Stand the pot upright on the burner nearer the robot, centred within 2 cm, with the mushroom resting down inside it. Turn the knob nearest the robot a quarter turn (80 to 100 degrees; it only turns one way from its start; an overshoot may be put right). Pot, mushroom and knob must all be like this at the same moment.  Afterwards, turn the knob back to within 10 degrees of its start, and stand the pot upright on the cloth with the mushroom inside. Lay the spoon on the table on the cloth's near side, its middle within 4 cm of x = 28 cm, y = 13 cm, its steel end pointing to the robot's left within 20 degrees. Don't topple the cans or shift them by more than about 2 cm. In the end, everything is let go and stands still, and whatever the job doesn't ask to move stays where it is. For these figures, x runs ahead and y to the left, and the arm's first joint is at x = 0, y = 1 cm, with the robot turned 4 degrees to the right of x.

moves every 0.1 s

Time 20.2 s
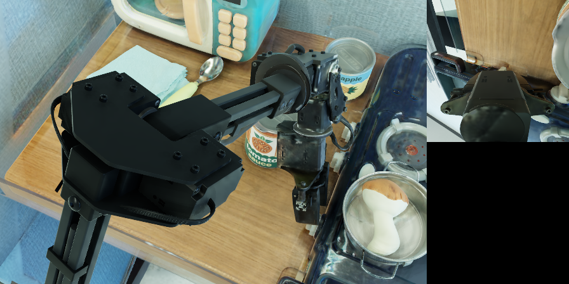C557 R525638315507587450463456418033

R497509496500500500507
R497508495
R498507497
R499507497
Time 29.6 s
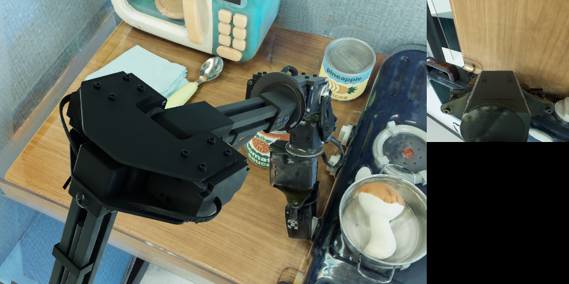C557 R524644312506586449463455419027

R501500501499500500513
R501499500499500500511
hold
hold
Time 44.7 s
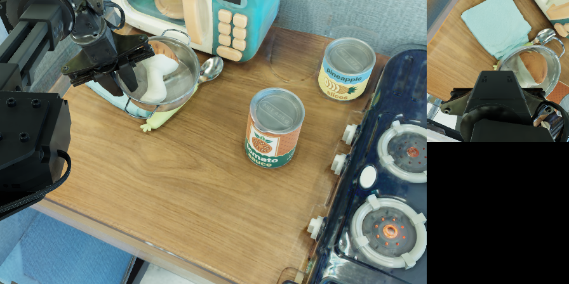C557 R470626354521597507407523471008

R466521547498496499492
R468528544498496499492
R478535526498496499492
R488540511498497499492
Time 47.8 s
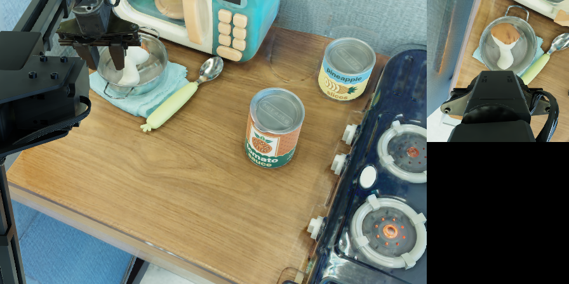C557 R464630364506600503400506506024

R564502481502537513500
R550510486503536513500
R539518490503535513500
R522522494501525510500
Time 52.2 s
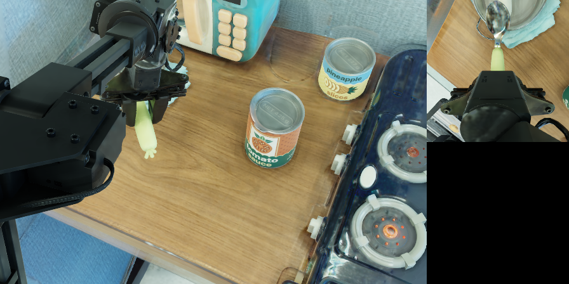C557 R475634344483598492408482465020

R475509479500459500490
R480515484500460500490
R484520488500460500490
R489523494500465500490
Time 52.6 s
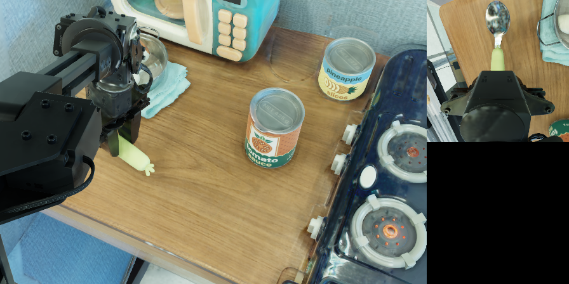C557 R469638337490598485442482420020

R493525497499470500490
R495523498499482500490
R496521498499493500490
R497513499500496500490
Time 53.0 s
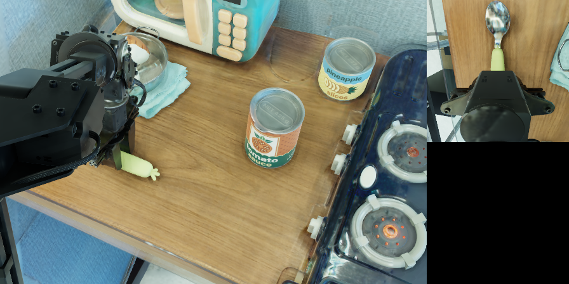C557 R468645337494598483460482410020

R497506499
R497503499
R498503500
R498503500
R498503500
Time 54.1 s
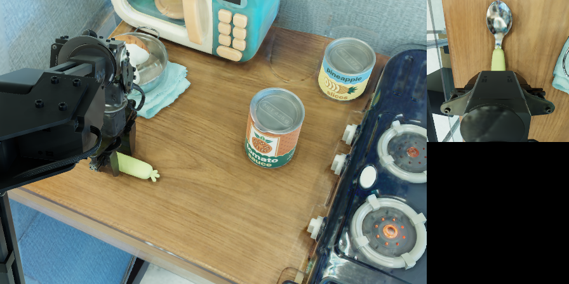C557 R467646337494598482462481409031

hold
hold
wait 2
R502487501
R503476503
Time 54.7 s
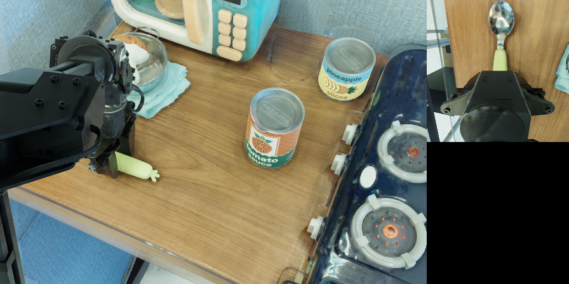C557 R467646336494598481463480409032

R515470496
R528464491
R532468486
R536474484
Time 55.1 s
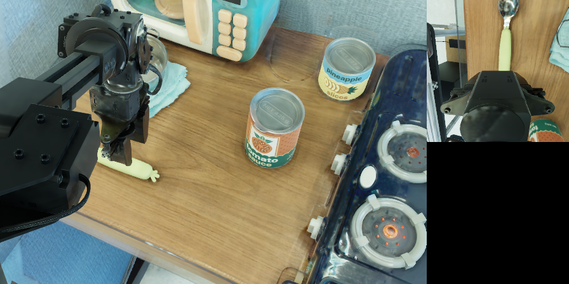C557 R474633333493598481465480408032

R529481486
R522487489
R512493494
R506497497
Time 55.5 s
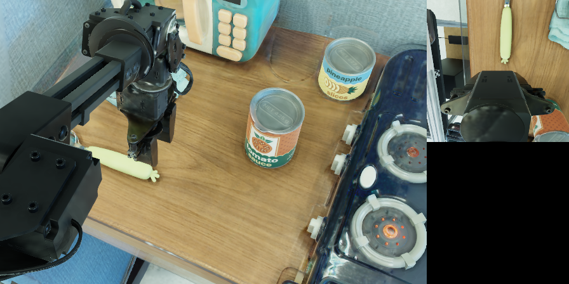C557 R481629331493598483463482409032

R503498498
R503498498
R503499498
R503499498
R501499499
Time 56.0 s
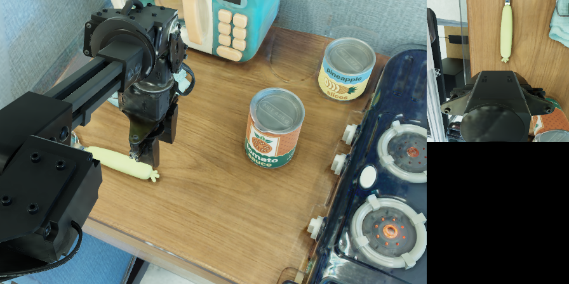C557 R482629330494598482463481409032

hold
hold
hold
hold
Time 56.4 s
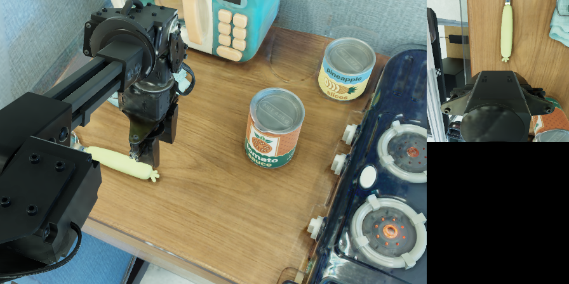C557 R482629330494598482463481409032

hold
hold
hold
hold
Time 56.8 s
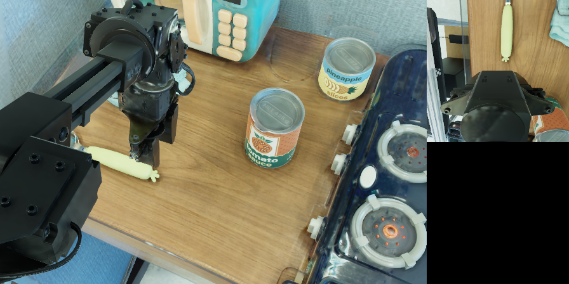C557 R482629330494598482463481409032

hold
hold
hold
hold
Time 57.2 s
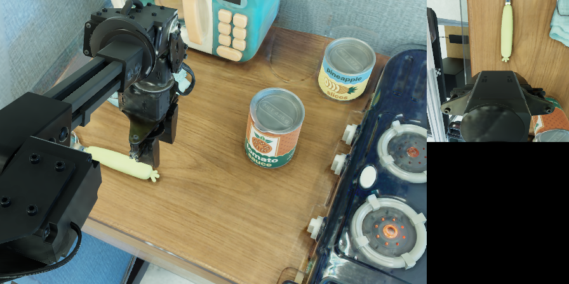C557 R482629330494598482463481409032

done
